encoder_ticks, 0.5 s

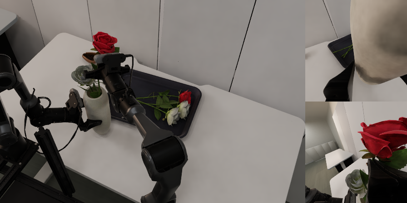R joints 49 81 -57 2 -16 10, 285 55 416, 61 79 -5, 76 -61 -25, 3. L joints -48 101 -7 1 -62 0, 244 92 135, 69 -58 -43, -65 -76 0, 93. Camera -374 -452 1205, 56 27 -78, 43 -90 0
2611,2973,1397,2065,1862,2166,3,1500,3192,1968,2055,1343,2046,93

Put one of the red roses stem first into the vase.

2615,3104,1558,2044,1560,2179,0,1496,3194,1969,2048,1336,2046,52
